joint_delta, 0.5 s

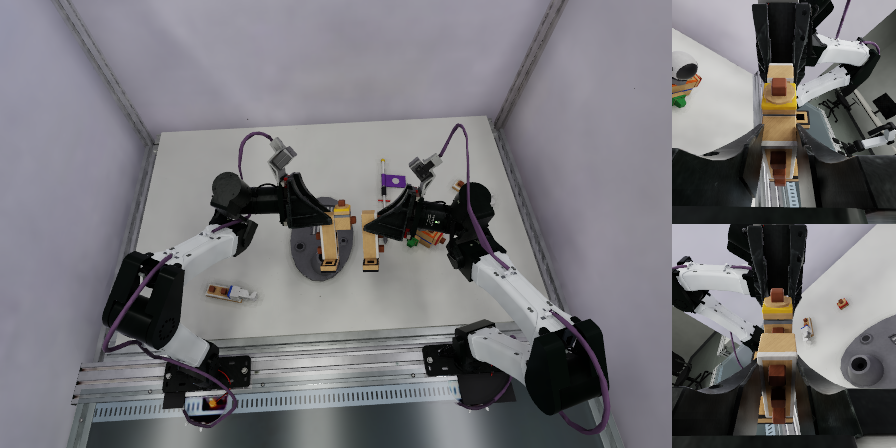R joints 14 60 35 28 -61 44, 225 -83 283, 26 97 4, 73 -17 -66, 31. L joints -25 90 50 59 70 -59, 246 6 285, -11 -99 12, -73 16 66, 31. Camera -179 4 974, 50 -2 -86, -6 -100 -1

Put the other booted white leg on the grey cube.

R507510522466496479469 L500500500500500500469
